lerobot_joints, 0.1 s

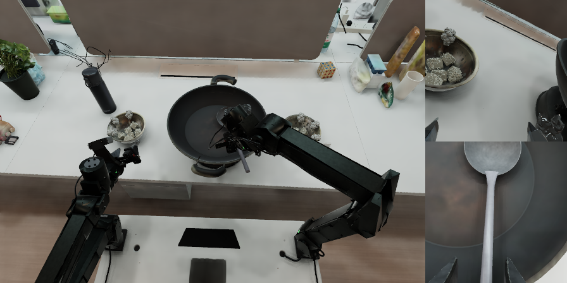R joints 50 81 76 -55 23 27, 270 -87 204, 58 11 -81, 26 -97 5, 38. L joints -2 22 14 -9 3 -24, 260 284 150, 94 -10 -33, 4 -91 41, 70. Camera -178 -34 855, 56 4 -83, 4 -100 -2
{"right_j1.pos": 50.0, "right_j2.pos": 80.5, "right_j3.pos": 76.1, "right_j4.pos": -54.9, "right_j5.pos": 23.1, "right_j6.pos": 27.2, "right_grip.pos": 42, "left_j1.pos": -2.3, "left_j2.pos": 21.7, "left_j3.pos": 13.8, "left_j4.pos": -9.4, "left_j5.pos": 3.4, "left_j6.pos": -24.2, "left_grip.pos": 78}

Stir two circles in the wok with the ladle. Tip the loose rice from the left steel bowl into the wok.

{"right_j1.pos": 63.7, "right_j2.pos": 65.0, "right_j3.pos": 57.2, "right_j4.pos": -42.1, "right_j5.pos": 42.4, "right_j6.pos": 31.9, "right_grip.pos": 47, "left_j1.pos": -2.2, "left_j2.pos": 37.8, "left_j3.pos": 26.2, "left_j4.pos": -18.6, "left_j5.pos": -0.2, "left_j6.pos": -49.1, "left_grip.pos": 55}
